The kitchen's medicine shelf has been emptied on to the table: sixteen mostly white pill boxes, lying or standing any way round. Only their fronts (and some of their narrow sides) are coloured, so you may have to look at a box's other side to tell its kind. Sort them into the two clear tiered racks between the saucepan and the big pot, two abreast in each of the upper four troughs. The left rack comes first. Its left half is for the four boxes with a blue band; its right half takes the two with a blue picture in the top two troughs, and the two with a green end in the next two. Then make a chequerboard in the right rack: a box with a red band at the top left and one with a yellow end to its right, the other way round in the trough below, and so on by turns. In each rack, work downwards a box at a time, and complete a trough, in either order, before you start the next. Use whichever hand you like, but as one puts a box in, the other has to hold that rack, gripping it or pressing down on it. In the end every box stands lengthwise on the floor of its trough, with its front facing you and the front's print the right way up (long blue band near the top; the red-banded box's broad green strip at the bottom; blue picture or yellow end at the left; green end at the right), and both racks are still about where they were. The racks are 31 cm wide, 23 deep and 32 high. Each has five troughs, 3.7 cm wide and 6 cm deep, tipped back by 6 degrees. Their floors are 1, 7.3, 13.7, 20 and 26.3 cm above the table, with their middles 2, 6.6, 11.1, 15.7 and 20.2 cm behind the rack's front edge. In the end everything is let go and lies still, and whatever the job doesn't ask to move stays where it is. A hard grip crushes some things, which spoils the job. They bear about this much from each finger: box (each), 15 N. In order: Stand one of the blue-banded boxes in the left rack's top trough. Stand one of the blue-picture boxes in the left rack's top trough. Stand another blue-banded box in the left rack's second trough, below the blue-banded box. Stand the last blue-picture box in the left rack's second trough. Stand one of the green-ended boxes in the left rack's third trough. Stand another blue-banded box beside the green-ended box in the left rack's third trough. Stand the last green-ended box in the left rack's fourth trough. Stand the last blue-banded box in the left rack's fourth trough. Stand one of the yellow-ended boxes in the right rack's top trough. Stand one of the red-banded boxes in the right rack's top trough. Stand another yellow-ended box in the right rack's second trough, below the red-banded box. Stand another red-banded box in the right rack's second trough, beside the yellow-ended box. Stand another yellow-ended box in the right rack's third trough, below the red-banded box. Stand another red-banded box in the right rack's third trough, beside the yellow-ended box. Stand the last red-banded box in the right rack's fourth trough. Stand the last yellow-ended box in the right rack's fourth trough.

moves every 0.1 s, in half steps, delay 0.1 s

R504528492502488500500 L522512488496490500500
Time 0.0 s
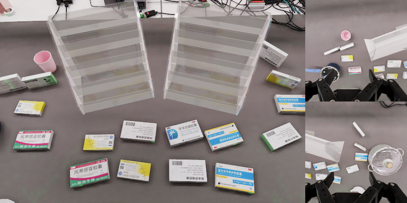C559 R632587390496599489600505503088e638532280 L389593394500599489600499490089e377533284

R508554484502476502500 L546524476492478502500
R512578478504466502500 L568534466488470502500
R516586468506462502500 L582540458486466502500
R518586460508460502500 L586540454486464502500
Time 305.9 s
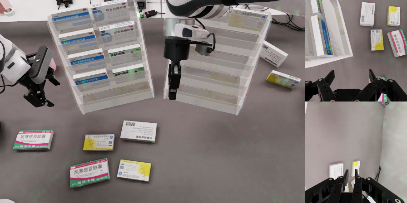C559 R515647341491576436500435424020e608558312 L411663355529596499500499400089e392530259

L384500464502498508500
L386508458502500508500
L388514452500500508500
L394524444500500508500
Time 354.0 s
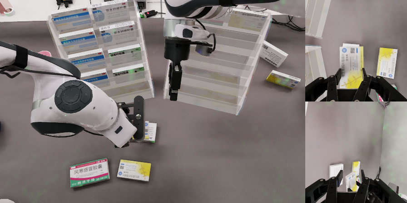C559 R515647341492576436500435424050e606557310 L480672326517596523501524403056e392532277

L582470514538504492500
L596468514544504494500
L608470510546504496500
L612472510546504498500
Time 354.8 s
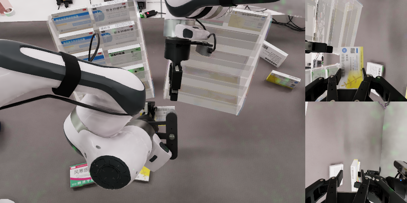C559 R516647341492576436500435424050e606557310 L503656332518568571502572430056e401535277

L548502518514506500500
L530502520506506502500
L520502520
L516506514
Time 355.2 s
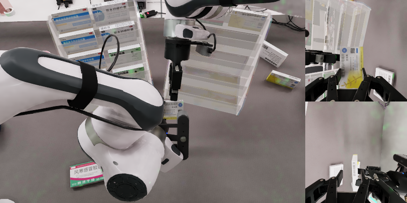C559 R516647341492576436500435424050e606557310 L508653335518562576503577437056e404537278

L512508512498506502500
L510508512498506504500
L508508514496508504500
L508506514496508504500
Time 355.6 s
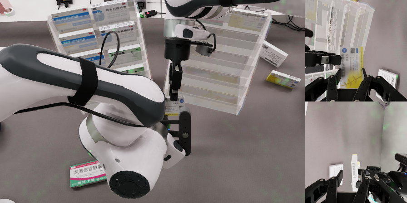C559 R516647341492576436500435424050e606557310 L509651337518561577504578437056e404537279

L506504514496508506500
L506504512494508506500
L506508506494508504500
L504512502494508504500
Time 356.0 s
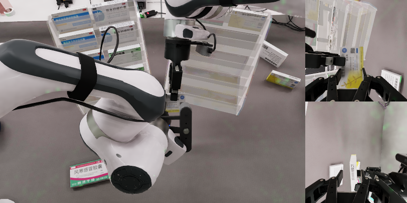C559 R516647341492576436500435424050e606557310 L509649340518560578504578438056e404537279

L502516498494508504500
L502516496494508504500
L502516496494508504500
L502516496494508504500
L502516496494508504500
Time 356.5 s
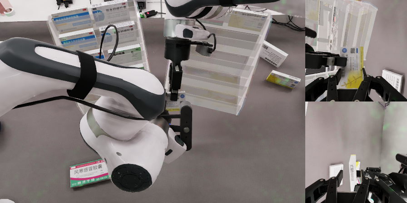C559 R516647341492576436500435424050e606557310 L509649340518561577503578438056e404537279

L502514496494506502500
L500512496
L502510494
L502506494
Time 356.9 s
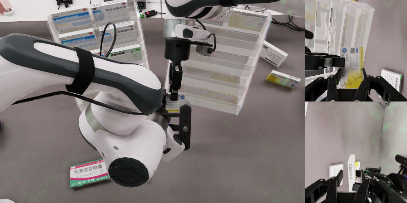C559 R516647341492576436500435424050e606557310 L509651340519563575501577436056e403537280

L504504496
L504502500
L502502502
L502502504
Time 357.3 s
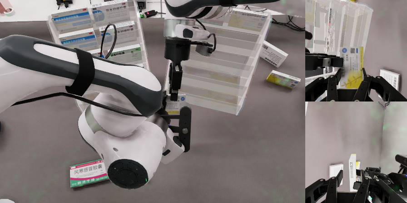C559 R516647341492576436500435424050e606557310 L509651339520563575500576435056e403537280

L502502504
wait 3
L504498502
L504498502
hold
hold
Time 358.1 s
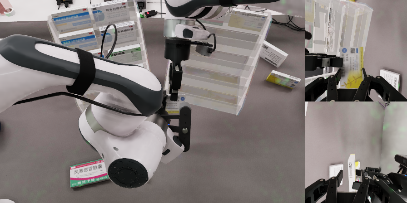C559 R516647341492576436500435424050e606557310 L509651339520563575500576435056e403537280

hold
hold
hold
R498500500500500500463
R498500500500500500463
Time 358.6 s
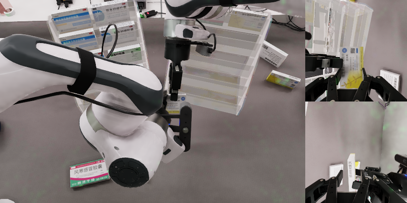C559 R516647341492576436500435424050e606557310 L510651339520563575500576435056e404537280

R498500500500500500464
R498500500500500500480
R498500500500500500495
hold
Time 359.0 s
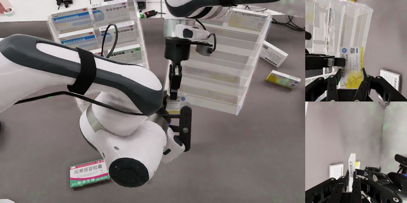C559 R516647341492576436500435424013e606557310 L510651339520563575500576435056e404537280

hold
hold
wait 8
L500498500500500500533
L500498500500500500533
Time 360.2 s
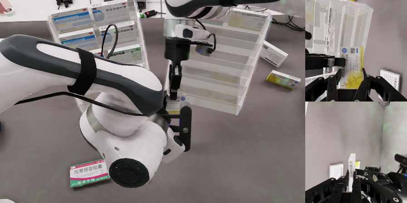C559 R515647341492576436500435424013e606557310 L510651339520563575500576436058e404537280

L500498500500500500531
L500500498500500500517
R502502502
R502502502
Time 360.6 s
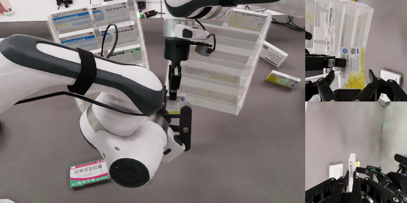C559 R515647341492576436500435424013e606557310 L510651340519563575501577436089e404537280

R502502502
R502502502
R502502502
R502502502
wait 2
L494492490
L492482478
R508504524506502498500 L488474468498502502500
R516508548514504498500 L484466462
R524490568522506496500 L478476478494506508500
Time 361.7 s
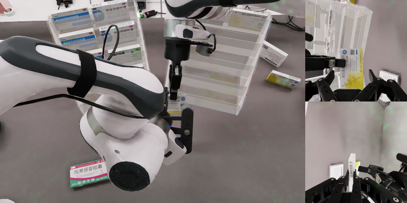C559 R516648343491577436499436423013e606557310 L511650337521563575501576436089e403537279

R530468580528504494500 L474490496490514514500
R532444580532504492500 L472506512486518518500
R524448558526502494500 L474510516486514516500
R526442556526504492500 L476520526486514514500
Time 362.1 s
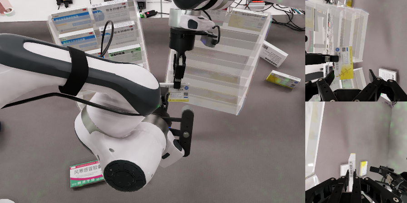C559 R520644354490583446496445417013e608555309 L510649337522566572492575434089e401536278

R530442558526504492500 L482526528484516514500
R534438568530506490500 L488534532482520516500
R528450554524504492500 L490534526484516514500
R528448558526506492500 L496540530482518514500
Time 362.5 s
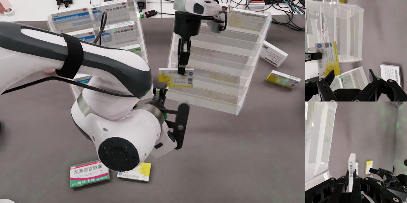C559 R523636362491589455492455411013e609552306 L507652342522570568482571432089e400536281

R530448562528506492500 L504542532480520514500
R532442572530506490500 L508544538478522514500
R524454556524504492500 L510534532482516510500
R524454560530506492500 L510542540480522510500
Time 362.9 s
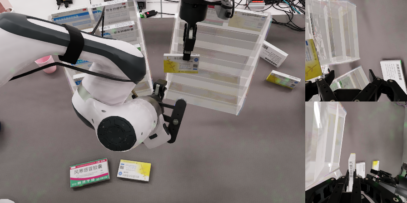C559 R527629371492594466489465407013e611549304 L506657347523575562471566431089e401538286

R528456566536508492500 L512552546476528512500
R532454578544510490500 L514560556474534516500
R538450580546512490500 L514566568472536516500
R544454580548512490500 L516570570472538514500
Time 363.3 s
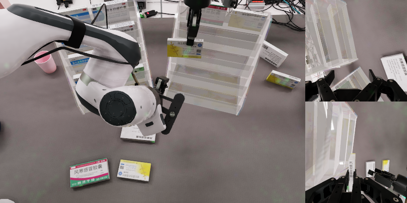C559 R530624380493598480484479403013e612547302 L506663352523581554458558431089e401542293

R546460578548512490500 L520574568470538510500
R548468576546512492500 L522574562472538508500
R546474570542510492500 L524568552474536504500e490576592
R538482552534508494500 L526548538478530500500
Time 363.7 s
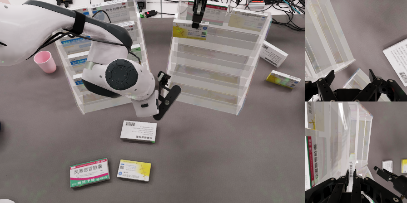C559 R536618395495600505477504403013e614544298 L505675364523589538438544435089e400551307

R532494542530506494500 L526536526482526498500
R528500536528506494500 L524524518484522498500
R524504532526506494500 L522516514486520496500
R522504526522504496500 L516512514488518496500
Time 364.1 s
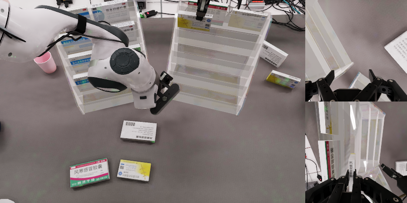C559 R539619403497598517474516405013e615542296 L507682367525592529430538440089e399559315

R520500520520504496500 L512510514490514498500
R516496512516502496500 L510506512490510498500
R514492504512502496500 L510506510490510498500
R510488498510500496500 L510506508490510498500
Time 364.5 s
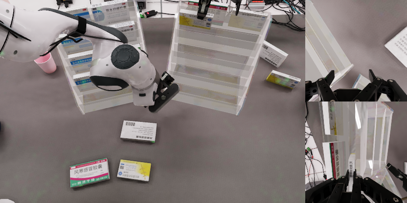C559 R541620406497597522472521406013e615542295 L507684368526593526426536443089e398562318

R508488496508500496500 L508508506490510498500
R508488498508500496500 L506512506490510496500
R508488498508500496500 L506508506490508496500
R508490498506500498500 L506502506492504496500
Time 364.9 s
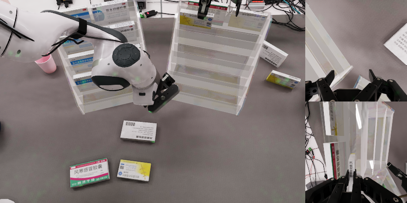C559 R541619406498597525472523407013e616541294 L507687368526594523423534446089e398564320

R506494496 L508496506492502496500
R504496498 L508490506494502496500
L506488506494502496500
L504488506494502496500
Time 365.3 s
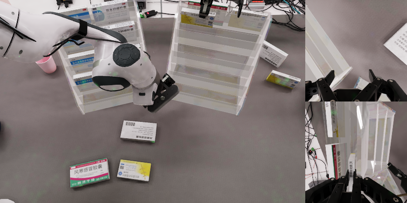C559 R542618405499597526472525407013e616540293 L508687368526594522423534446089e397566321

R498502502 L502492506
R498502502 L500498506
R498502502
R498502502 L502504498
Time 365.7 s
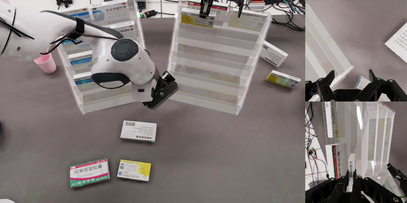C559 R542618405499597526472525407013e616540293 L508686369528594520423534445089e396566322

R498502502 L504502496
R498502502 L504498496
R498502502
R498502502
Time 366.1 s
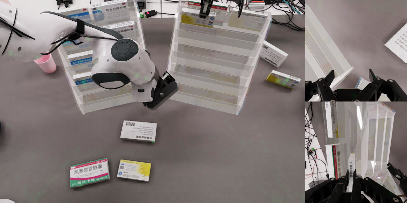C559 R542618405499596526472525407013e616540293 L508687368528594519423534445089e396567322

R498502502
R498502502
R498502502
R498502502
R498502502
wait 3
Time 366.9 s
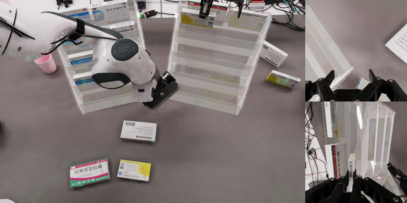C559 R542619405499597526472525407013e616540293 L509687368528594519423534446089e396567322

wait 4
L496500502
L496500504
L496506504
L498512502
L500516500
L502516500
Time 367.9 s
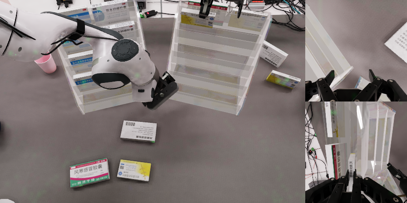C559 R542619405499596526472525407013e616540293 L508688369527594519423533446089e397567322

L506516500
L508516500
R500514500 L508520500
R500528500 L510522500
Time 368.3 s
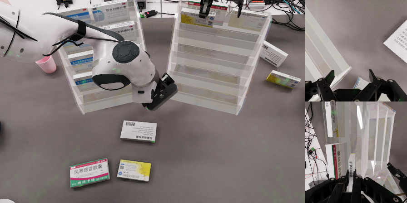C559 R542619405499596526472525407013e616540293 L507689369526595520422533446089e397567322

R500538498498500502500 L510522500
R500546498 L508522498
R504546494 L508522496
R506542492 L508522496
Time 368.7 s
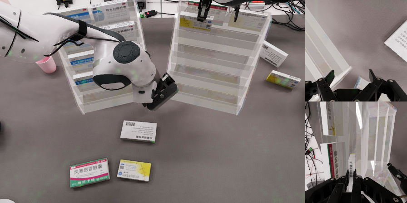C559 R541623406498597525472524407013e615541294 L507689369526594520422533446089e398567322

R508534490 L506522496
R510522490 L506522496
R510518490 L506520496
R510518492 L506520496
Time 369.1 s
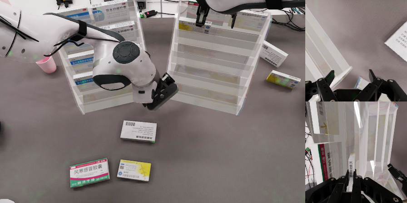C559 R540628406498597525472523407013e615542295 L508689369527594520423533446089e398567322

R510520492 L504520496
R510524492 L504520494
R510522492e496494488 L502520494
R510516492e496494486 L502520494
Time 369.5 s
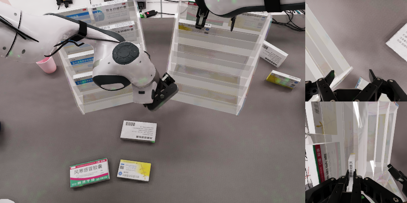C559 R541631406498597525472523407013e614542296 L508689369528594520423534446089e398567322

R508510492 L502520494
R504504488 L502520494
R504504488 L502520494
R504504488 L502520494
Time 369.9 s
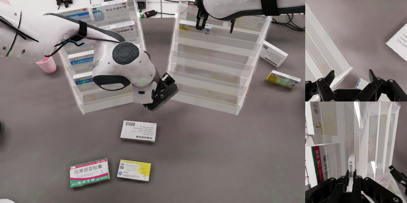C559 R541632406499597526472525407013e614542295 L508689369528594520423534446089e398567322

R504502486 L502520494
R504500486 L502520494
R504496488 L502520494
R504494490 L502520494
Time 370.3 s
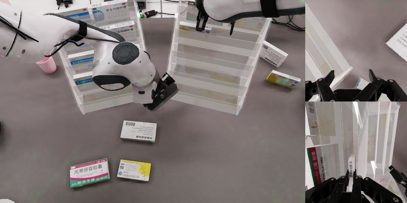C559 R541633406498597526471524407013e614542295 L508689369528594520423534446089e398567322

R502494494 L502520494
R500496498 L502520494
L502520494
L502520494
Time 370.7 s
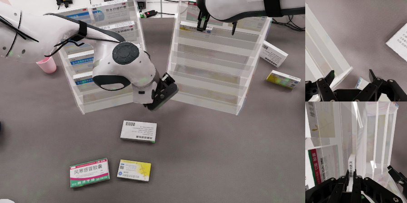C559 R542632404498597526472524407013e614541294 L508689369528594520423534446089e398567322

L502520494
L502520494
L502520494
L502520494
L502520494
L502520494
L502520494
L502520494
L502520494
L502520494
L502520494
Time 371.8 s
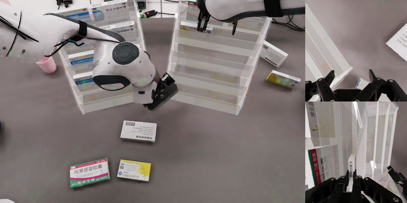C559 R542632404498597525472524407013e614541294 L508689369528594520423534446089e398567322

L502520494
L502520494
L502520494
L502520494
R498498502500498502507 L502520494
R500500502500498502507 L502520494
R500500502500498500507 L502520494
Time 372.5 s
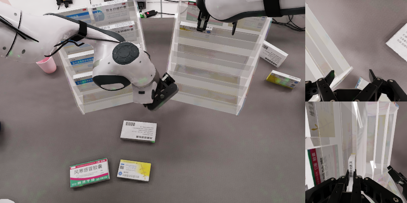C559 R541632404497597525473523407020e614541294 L508689369528594520423534446089e398567322

L502520494
L502520494
L502520494
L502520494
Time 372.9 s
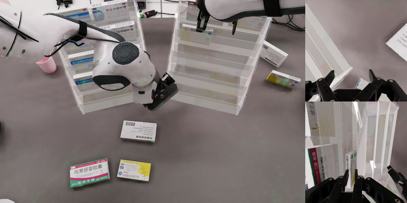C559 R541632405497597525473524407020e614541294 L508689369528594520423534446089e398567322

L502520494
L502520494
L502520494
L502520494
L502520494
R500472488498494498500 L502520494
R498444478496486498500 L502520494
R500444476496488498500 L502520494
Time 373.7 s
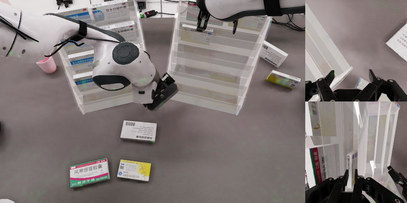C559 R541630405497597525476524406020e614541294 L508689369528594520423534446089e398567322

R500454462490476494500 L502520494
R498472454488466492500 L502520494
R496486448484456490500 L502520494
R494494448484454490500 L502520494
